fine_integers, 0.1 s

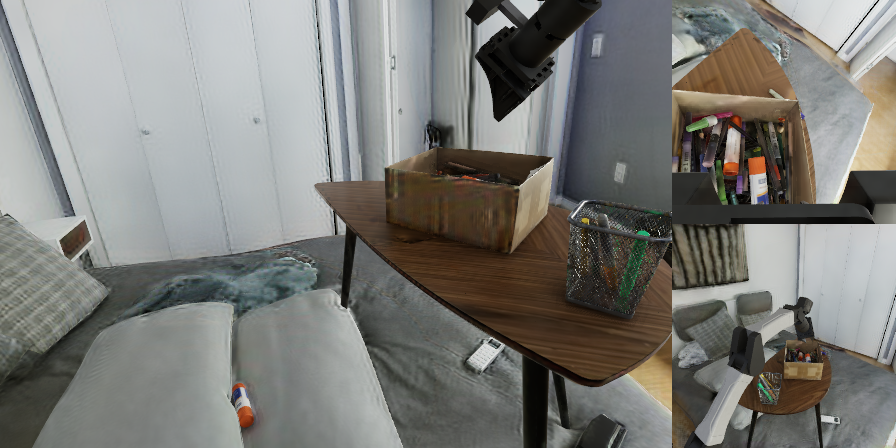R 605 -23 196, 75 11 -66, 40 -86 32, 31. Camera 32 465 304, 88 -28 -39, -32 -94 -6
60530,-2324,19597,26358,7900,12408,3090

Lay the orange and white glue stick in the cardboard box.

60757,-2311,19103,26352,7930,12323,3300
